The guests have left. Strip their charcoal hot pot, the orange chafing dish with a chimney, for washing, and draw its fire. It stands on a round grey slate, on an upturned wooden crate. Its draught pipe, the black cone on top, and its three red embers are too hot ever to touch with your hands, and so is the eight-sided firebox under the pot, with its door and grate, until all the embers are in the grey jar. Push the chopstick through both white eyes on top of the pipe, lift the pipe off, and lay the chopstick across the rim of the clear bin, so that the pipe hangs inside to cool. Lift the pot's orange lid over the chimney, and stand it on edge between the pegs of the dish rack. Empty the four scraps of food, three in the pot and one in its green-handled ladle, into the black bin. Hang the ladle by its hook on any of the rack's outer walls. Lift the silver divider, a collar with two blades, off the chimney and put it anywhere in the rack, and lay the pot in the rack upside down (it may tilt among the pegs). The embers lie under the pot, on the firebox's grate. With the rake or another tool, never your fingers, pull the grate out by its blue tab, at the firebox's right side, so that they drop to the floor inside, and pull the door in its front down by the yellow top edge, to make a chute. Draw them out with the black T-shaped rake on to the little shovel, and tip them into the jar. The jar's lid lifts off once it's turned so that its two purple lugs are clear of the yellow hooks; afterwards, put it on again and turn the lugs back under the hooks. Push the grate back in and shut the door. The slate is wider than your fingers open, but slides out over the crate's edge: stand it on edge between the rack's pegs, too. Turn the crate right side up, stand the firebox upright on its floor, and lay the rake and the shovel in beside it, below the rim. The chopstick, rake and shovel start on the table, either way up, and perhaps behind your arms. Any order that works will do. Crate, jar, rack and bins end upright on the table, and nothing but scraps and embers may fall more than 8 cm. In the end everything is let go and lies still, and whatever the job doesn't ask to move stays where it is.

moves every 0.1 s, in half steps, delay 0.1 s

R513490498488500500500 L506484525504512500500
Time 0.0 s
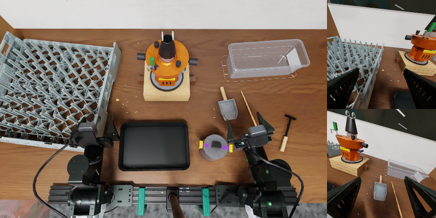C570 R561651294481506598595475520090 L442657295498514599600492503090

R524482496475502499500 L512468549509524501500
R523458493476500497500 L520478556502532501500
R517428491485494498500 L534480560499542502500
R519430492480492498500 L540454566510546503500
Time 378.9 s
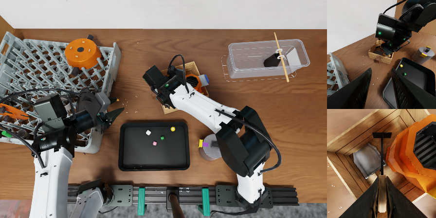C570 R507686329512590542596500472013 L462647303573538556561499421039

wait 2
R499500502500500500514
R499500502500500500513
R499500502502500501511
hold
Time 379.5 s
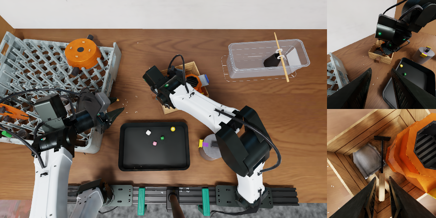C570 R507686329512590542596500472025 L462647303573538556561499421039

hold
hold
R501480494
R501462491
R499430490
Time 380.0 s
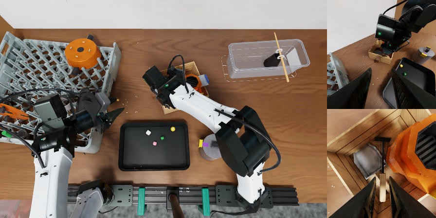C570 R507686328512590542596500472026 L462647303573538556561499421039

R492394498504500505500
R485352510513498510500
R483326513517498515500
R486360512517498515500
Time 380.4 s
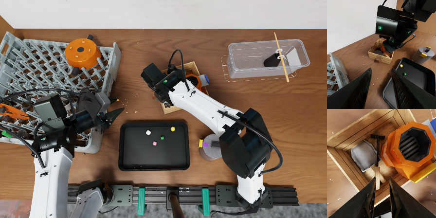C570 R509677325517592537596493473026 L462647303573538556561499421039

R500398512519484516500
R520432505518470513500
R538444495516458508500
R547448491513452505500
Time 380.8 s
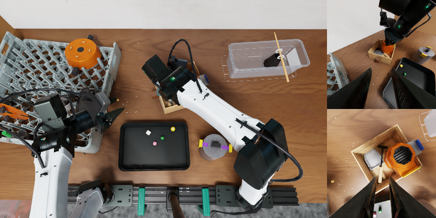C570 R508665326508589546598501482026 L462647303573538556561499421039

R548454489511448504500
R545458487510444503500
R540460484510442503500
R534458486511440504500
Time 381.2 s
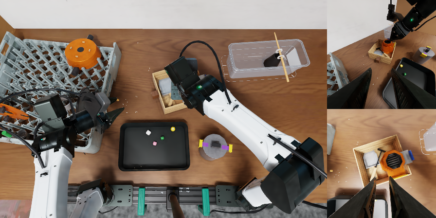C570 R517661325495585552600502505026 L462647303573538556561499421039

R533458485513440505500
R531458484513438505500
R530458481513438505500
R527458481515438507500
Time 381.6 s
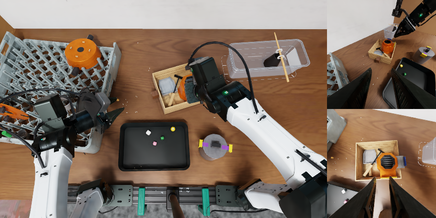C570 R525657324482583553595502530026 L462647303573538556561499421039

R522458483515440509500
R516460484515444509500
R509462485513450510500
R499466486511462509500
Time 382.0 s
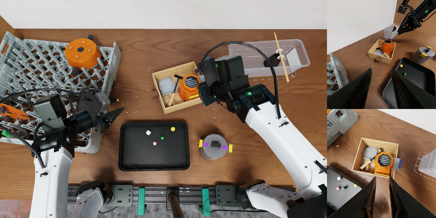C570 R531655323469580551586500552026 L462647303573538556561499421039

R498468485509468508500
R501470482508472510500
R509468485508474510500
R509468485508474510500
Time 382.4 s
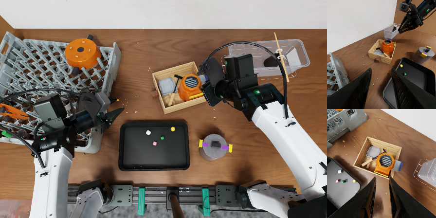C570 R532653323462579548578499563026 L462647303573538556561499421039

R508468484508474510500
R504468486510478511500
R499466490510484511500
R495468490508488510500
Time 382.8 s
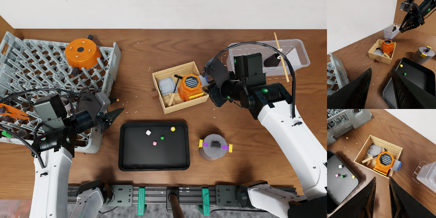C570 R534653322457578546572499570026 L462647303573538556561499421039

R495472490507492509500
R496474491504494509500
R498474492504496509500
R498478492503496507500
